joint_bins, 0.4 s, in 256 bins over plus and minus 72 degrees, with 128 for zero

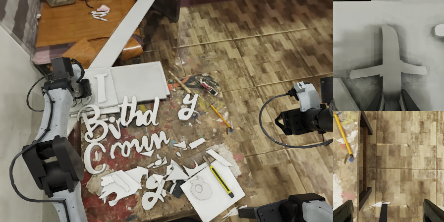R joints -9 66 65 -64 -3 -8, 259 -340 204, 42 0 -91, 0 -100 0, 68. L joints 0 147 130 -43 1 1, 617 311 48, 51 -1 -86, -2 -100 0, 18. Camera 96 83 803, 42 -10 -90, -23 -97 0

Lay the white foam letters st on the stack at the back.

128 128 128 128 128 128 176 128 128 128 128 128 128 27
